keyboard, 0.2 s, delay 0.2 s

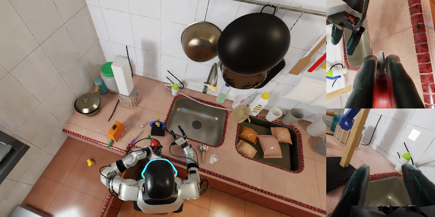R 99 1037 497, -46 -16 88, 82 -45 34, 41. L -5 1038 366, 69 59 42, -36 78 -51, 10. Camera 1131, 1 84 54, 100 -2 0

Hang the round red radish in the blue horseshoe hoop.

R> a7 r3 s9 i5 q4 l6 x1 L> a1 f4 s7 i2 e6 l1 x10
